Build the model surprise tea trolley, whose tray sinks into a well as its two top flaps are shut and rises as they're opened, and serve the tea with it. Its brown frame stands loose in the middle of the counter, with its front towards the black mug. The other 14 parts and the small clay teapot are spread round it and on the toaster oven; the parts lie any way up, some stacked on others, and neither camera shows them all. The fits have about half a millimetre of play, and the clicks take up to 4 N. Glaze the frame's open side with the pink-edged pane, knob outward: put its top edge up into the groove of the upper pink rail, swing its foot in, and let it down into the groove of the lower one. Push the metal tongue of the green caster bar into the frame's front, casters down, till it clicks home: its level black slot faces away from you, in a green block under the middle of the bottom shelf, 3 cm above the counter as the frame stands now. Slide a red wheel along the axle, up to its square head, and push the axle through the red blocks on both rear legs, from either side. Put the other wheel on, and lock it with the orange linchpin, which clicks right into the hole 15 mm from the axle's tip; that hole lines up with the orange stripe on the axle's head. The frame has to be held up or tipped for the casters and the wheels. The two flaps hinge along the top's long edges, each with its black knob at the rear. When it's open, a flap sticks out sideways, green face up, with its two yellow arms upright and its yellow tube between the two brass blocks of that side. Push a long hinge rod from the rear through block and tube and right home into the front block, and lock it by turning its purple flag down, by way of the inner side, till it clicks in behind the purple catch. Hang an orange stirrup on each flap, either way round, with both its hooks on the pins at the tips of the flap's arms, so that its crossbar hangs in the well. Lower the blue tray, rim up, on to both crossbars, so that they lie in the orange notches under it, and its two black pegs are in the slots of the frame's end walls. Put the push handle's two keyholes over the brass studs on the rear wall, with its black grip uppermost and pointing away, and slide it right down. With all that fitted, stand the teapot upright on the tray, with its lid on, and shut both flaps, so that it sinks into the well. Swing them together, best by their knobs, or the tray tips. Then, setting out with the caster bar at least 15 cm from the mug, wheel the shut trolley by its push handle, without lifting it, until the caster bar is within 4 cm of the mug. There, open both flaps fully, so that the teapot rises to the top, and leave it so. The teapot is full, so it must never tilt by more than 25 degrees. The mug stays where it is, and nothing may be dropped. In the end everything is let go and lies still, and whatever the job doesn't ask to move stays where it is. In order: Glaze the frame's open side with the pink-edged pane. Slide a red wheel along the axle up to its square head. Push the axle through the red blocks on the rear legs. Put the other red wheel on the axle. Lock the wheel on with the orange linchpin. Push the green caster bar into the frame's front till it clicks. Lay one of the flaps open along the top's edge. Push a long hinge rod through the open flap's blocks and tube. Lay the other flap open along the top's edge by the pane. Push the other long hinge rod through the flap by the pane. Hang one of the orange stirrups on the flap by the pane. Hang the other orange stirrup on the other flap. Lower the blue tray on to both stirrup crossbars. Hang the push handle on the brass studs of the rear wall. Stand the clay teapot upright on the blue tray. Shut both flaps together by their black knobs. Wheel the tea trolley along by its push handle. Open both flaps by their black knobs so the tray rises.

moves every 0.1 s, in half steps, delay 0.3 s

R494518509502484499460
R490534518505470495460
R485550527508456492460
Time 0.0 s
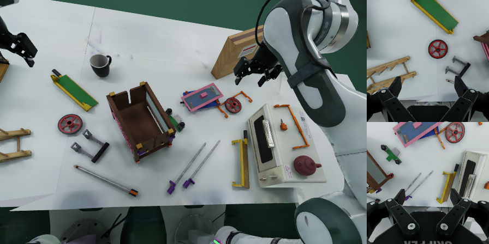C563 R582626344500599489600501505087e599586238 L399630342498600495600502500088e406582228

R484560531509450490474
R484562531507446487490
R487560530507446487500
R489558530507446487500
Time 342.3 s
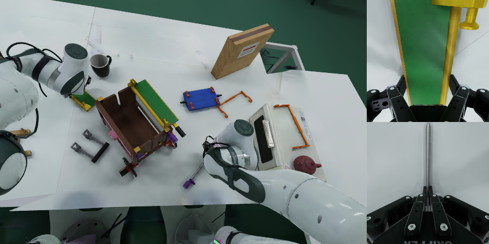C563 R574719303498600498577500436007e594581212 L406718377469595510439489422072e412604263

R493368513 L500378500
R496404509505500503493 L501420502
R499442506 L503462503
R499464506 L505488505497504495490
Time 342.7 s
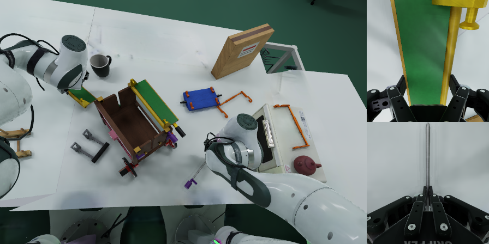C563 R573706303498600496577499436007e594581206 L405703377467594511440488421072e412600259

R498472508 L505494505497504495490
R496472509 L505494505497504495490
R496472509 L504494507
R494478507 L502492509
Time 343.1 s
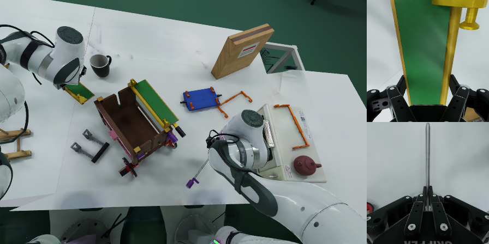C563 R573702303498600497577499437007e594581201 L405699376467594511440488421072e412598256

R495486503 L500492508
R498494500 L498496508
L499500506
L499504504
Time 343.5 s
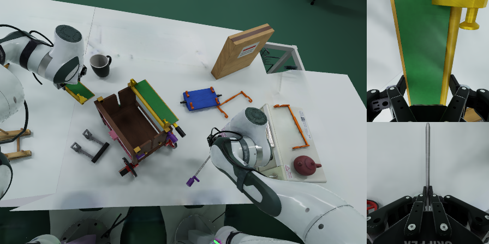C563 R573699304497600498577501436007e594581200 L406698376469594510438488422072e412598256

R500504500 L501504502
R500504500
R500504500
R500504500
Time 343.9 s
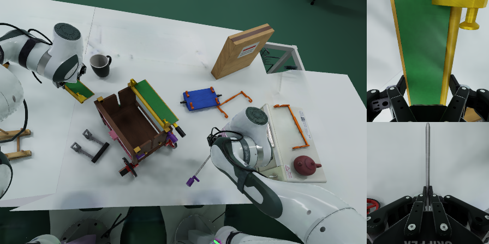C563 R573698304497600498577501436007e594581199 L406698377469595510438488422072e412598257

R500504500
R500504500
R500504500
R500504500
R479490483500486500493 L499476498503484497490
R458476468500472502493 L501452496504468493490
R460474470500474502493 L501454496506470493490
R452462462501468504493 L501440496506464491490
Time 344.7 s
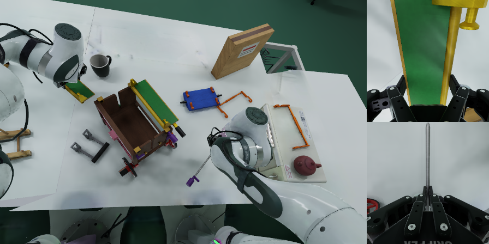C563 R573698304497600497578501437007e594581199 L406698377469595510439488422072e412598257

R449454457501462504493 L502434490508458492490
R461460464501468504493 L502448490506464493490
R456456461503466505493 L503440488506462493490
R451452457503462507493 L503436486506456493490
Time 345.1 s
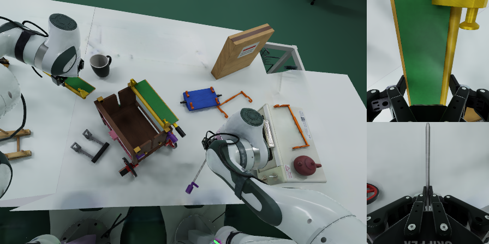C563 R566696299496600495586501448007e595582196 L406692377472596507450492414072e412598257

R461462466503470505493 L503450488505464495490
R455458463503466505493 L505444487505460495490
R450454459503460507493 L508438483506456493490
R460462468501468504493 L505452487505464495490
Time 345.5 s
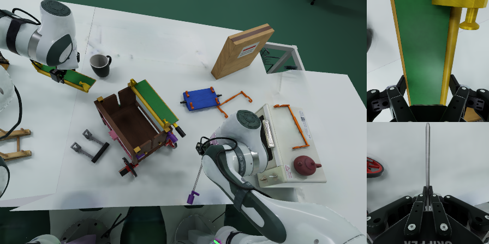C563 R557691293493600494594504467007e597583190 L407682376476597504468496405072e411597255

R455458465501466504493 L508444483505460495490
R450454461503462507493 L513440478505454495490
R460462470503470507493 L512452482505462497490
R454458467503468507493 L515448479505460497490
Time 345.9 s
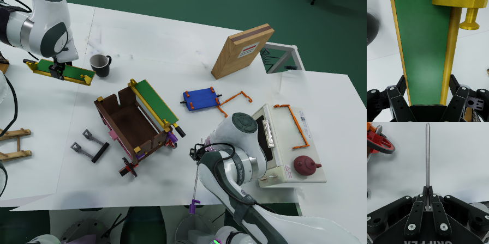C563 R550686287492599493598507483007e599584185 L409675374479598502484498401072e411596254

R452454462503462507493 L518444476505454497490
R462462470503470505493 L513456478503462497490
R454458467503466507493 L516450475503458497490
R449456463503462507493 L519448472503454497490
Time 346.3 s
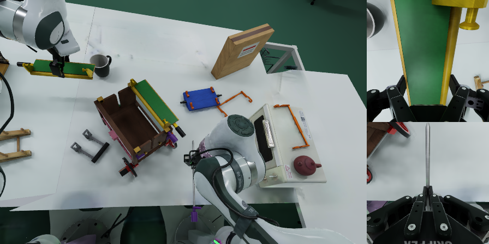C563 R544682282490599492600510498007e601584183 L411668372481598499501500400072e412595253

R459462472503470505493 L516458477502462499490
R454458467503468507493 L521456472502458499490
R449456463503462507493 L524452467503452497490
R460464470503470507493 L519464474502460499490
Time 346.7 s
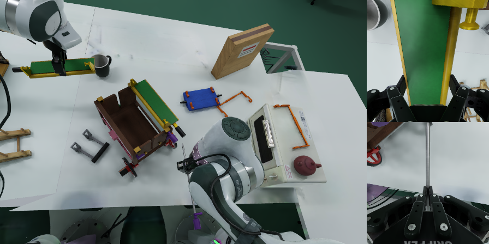C563 R536677276488599490597513518007e603585181 L414660368485599496521499402072e412594252

R453460466504468507493 L522460468502458499490
R447456463504462507493 L527458463500454498490
R459464472505470505493 L521468470500462498490
R452460468505468505493 L525466465500458498490
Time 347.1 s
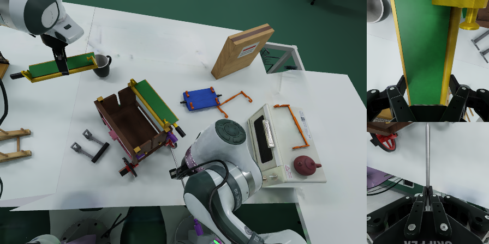C563 R529673271487599489593516533007e605585181 L417655365487599494537499407072e413593250

R447458463504462507493 L530464460500452498490
R457464471503470505493 L522472468500460498490
R450484492503476505493 L528470461500456500490
R443504513503480503493 L531470456500450500490
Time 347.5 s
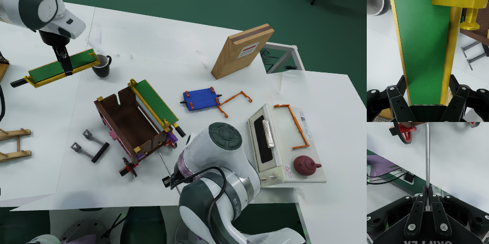C563 R522668266485598488586519548007e607585181 L421650360490599491553497415072e413592248

R452512519501486502493 L539470448498444500490
R462512520501490502493 L544470443498442500490
R475506519 L545474439496440499490
R482500516 L546480435496438501490
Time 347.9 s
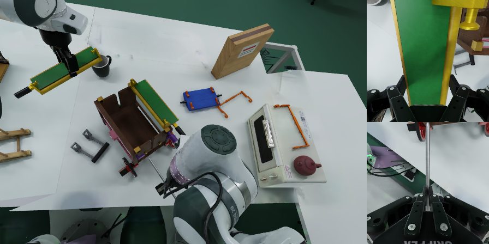C563 R517665262484598487578521559007e607585182 L426646355494599488569496427072e414590246

R485496513 L545486433496438501490
R487494513 L545490431496438501490
R489496510 L545492431494438501490
R494500507 L544496428493438503490
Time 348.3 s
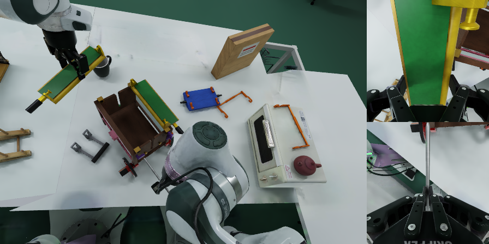C563 R514667263484598485576522561007e605584185 L434641347498599484585493448072e414588242

R497502505 L544500428491438502490
R501502504 L546502429491438502490
R503500505 L546506429491438504490
R503500503 L546508429491438504490
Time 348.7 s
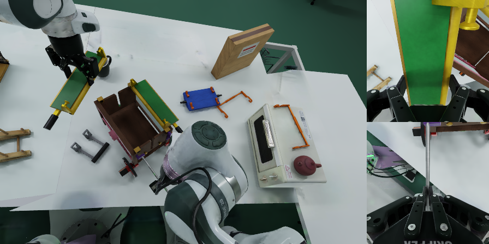C563 R512666264483598487575521562007e605584186 L442639338502598481596492473072e415586237

L546512427491438504490
L548514427489438504490
L548518429488438505490
L547522431490438506490
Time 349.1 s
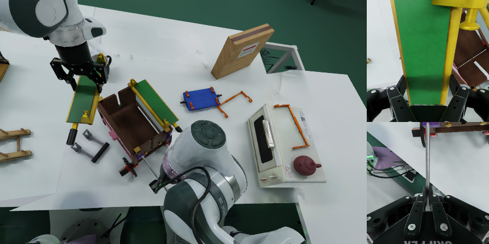C563 R512666265483598487576521562007e604583186 L451639328507597476600493504072e415584231

L546526435490438506490
L547530439490438506490
L546540445490438506490
L541546450492440506490
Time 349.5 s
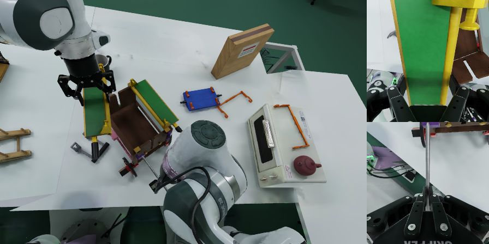C563 R512666265483598487576521562007e604583186 L459640318511595470595498531072e414582226

L529540466495452505490
L515544479499466504490
L506546491501476502490
L503546497504482501490
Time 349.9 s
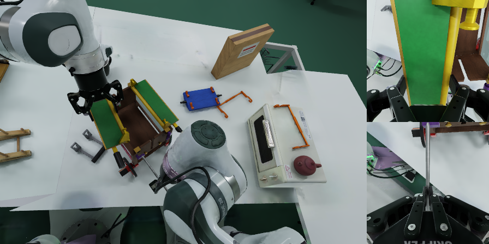C563 R512666265483598487576521562007e604583186 L465644311515593467586504550072e413581222

L504544499504484499490
L504538499504486499490
L504532499506486499490
L504528501506486499490
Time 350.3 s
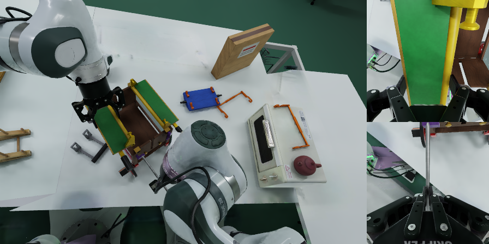C563 R512666265483598487576521562007e604583186 L466651309516593466582507557072e413581221

L504526501506486499490
L502524500506486499490
L502522500506488499490
L502516500506488499490
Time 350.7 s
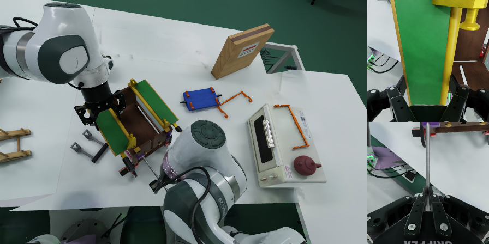C563 R512666265483598487576521562007e604583186 L466654309517593466581507558072e413581221

L502510500506488499490
L502506500506490499490
L502506500506490499490
L501506502506490499490
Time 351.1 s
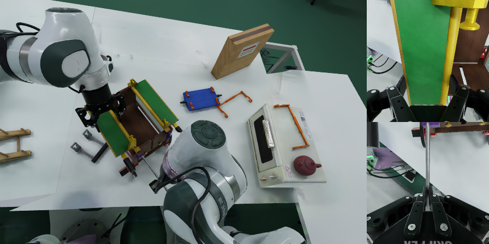C563 R512666265483598487576521562007e604583186 L466656308517593466581507559072e413580220

L502506500504490499490
L500504498502494500490
L500502500
hold
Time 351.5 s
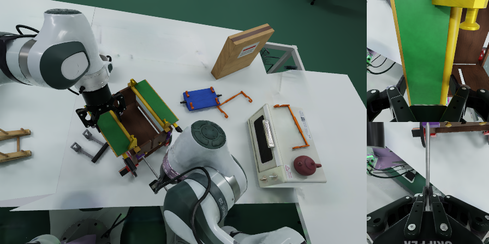C563 R513666265483598487576521562007e604584186 L466657309518593468579506561072e413580219

hold
hold
hold
hold
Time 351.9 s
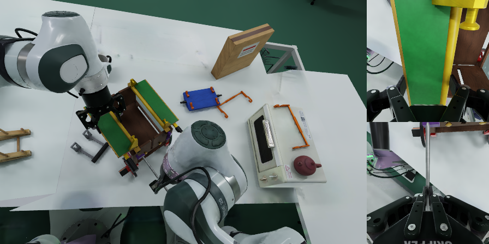C563 R513666265483598487576521562007e604584186 L467657308518593469578506563072e412580218

hold
hold
R496500501 L499506504
R493502503498500501493 L497512505
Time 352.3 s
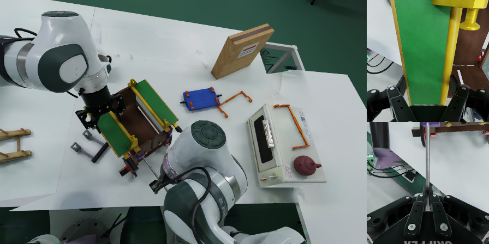C563 R513666265483598487576521562007e604584186 L466657308518593469578506563072e412580218

R490500506 L497520505
R488500507 L497526505
R487500509 L497526505
R486500509 L497524505
R486500509 L496518507
R486500509 L494514509
R486500509 L494508509
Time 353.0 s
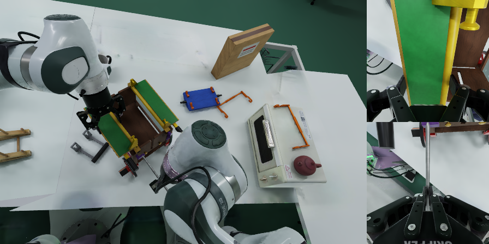C563 R513666265483598487576521562007e604584186 L466660309518593469577506563072e413580219

R486500509 L492506508
R486500507 L492504508
R488500505 L491504510
R493500503 L491506510
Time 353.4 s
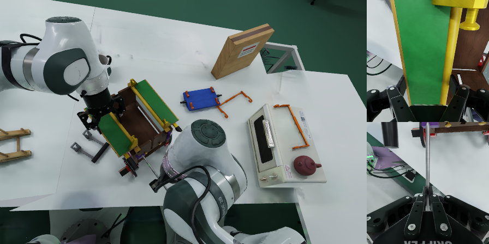C563 R512666265483598487576521562007e604583186 L466661309518593469577506564072e413580219

L491508510502506500490
L493510511504506501490
L493512511506506501490
L492514508507506504490
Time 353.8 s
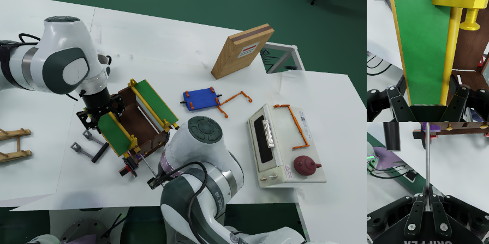C563 R511666266483597485576522562007e603583188 L465661310518593469576506564072e413580220

L490516506507506506490
L491518504508506508490
L489518502510506509490
L489518502510506511490
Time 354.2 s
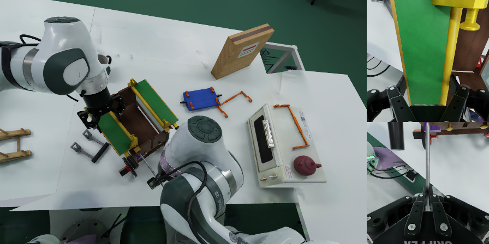C563 R511666266483597485576522562007e603583189 L466662311519594470576505564072e413580220

L488516499512506511490
L486510499510504511490
L486506497506502508490
L487504495505502505490
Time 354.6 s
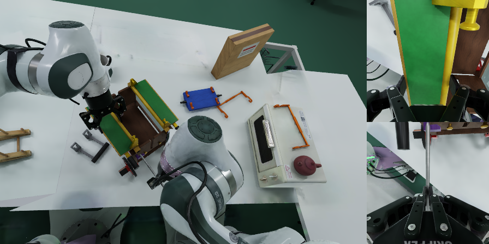C563 R511666266483597485576522562007e603583189 L466665312517595472577505564072e413580220

R502504499 L489502495505502505490
R502504499 L489502495505502505490
R502504499 L489502495504502507490
L488502497503502505490
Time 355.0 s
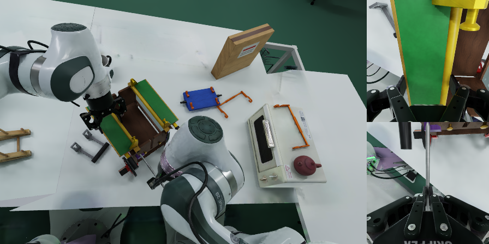C563 R511666266483597486576522562007e603583188 L466665312515595474577505563072e413580219

L492500498
L494498501
L494500501
L494500501
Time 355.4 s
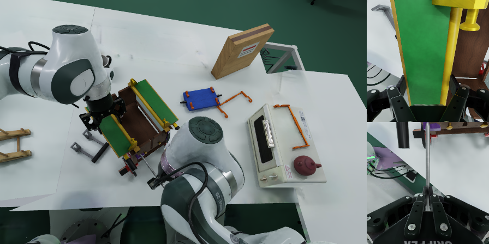C563 R511666266483597486576522561007e603583188 L465666311513596476578505562072e413580218

L494500501
L496500501
hold
hold
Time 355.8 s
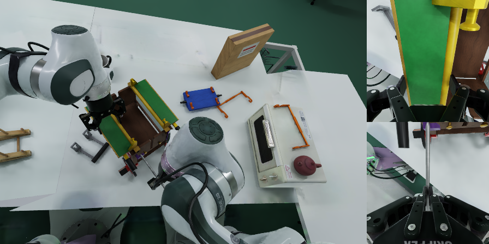C563 R511666266483597486576522561007e603583188 L465666311513596476578505563072e413580218

hold
hold
hold
R495500505
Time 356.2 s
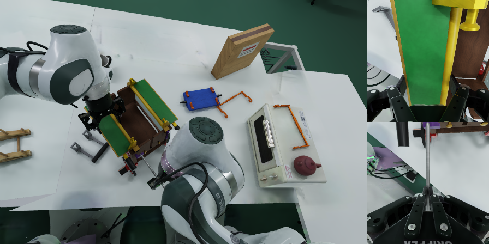C563 R511666266483597486576522561007e603583188 L464666312513596476578505563072e412580218

R489500510
R487500513498500500493 L500498500
R487500513
R487500511
R487500511
R489498510
R489498510
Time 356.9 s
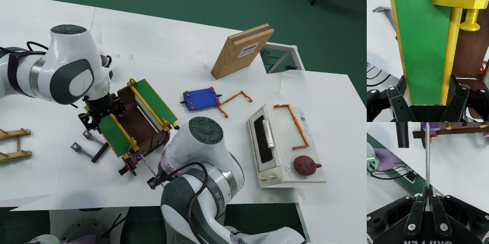C563 R511667267482597486576522561007e603583188 L464666312513596476578505563072e412580218

R492498508
R495500505
hold
hold
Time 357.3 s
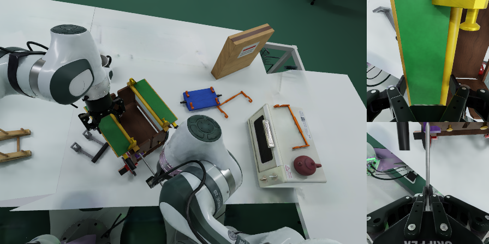C563 R509666267482597486575523562007e602582190 L464666312513596476578505563072e412580218

R504498499
R507498497
R507498497
R507500497
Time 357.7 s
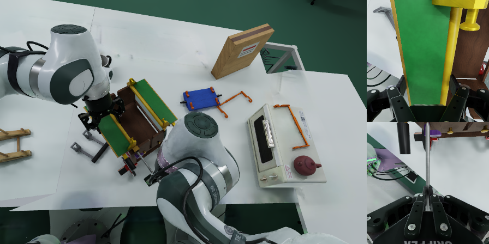C563 R508667268482597485575523561007e601582191 L464666311513596476578505563072e412580218

R507498497
R507498497
R504498499
R504498499
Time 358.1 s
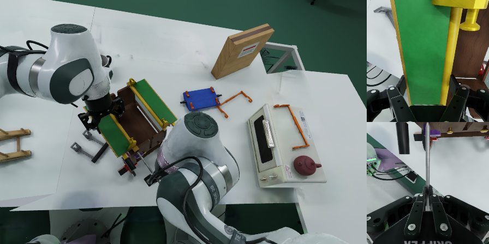C563 R508667268482597485575523561007e601582191 L464665311513596476578506562072e413580218

hold
hold
hold
hold
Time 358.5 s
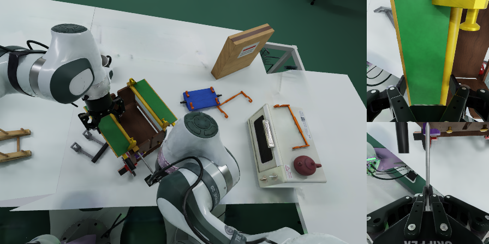C563 R509666268483597485575523562007e601582191 L464665311512596475578506562072e413580218

R497502503
R494504507
R491502510
R489502514
R484502517
R481504520
R476504521
